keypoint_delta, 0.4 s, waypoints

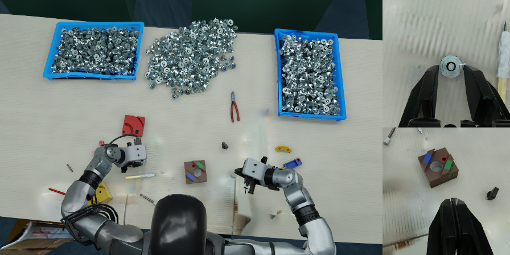R 154 1007 185, -73 64 25, 32 0 95, 0. L -172 1139 250, 50 86 8, 13 1 -99, 25. Camera 1158, 1 95 31, 100 -1 0

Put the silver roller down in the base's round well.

R500500500500501499500501499 L503496500493503526499503476
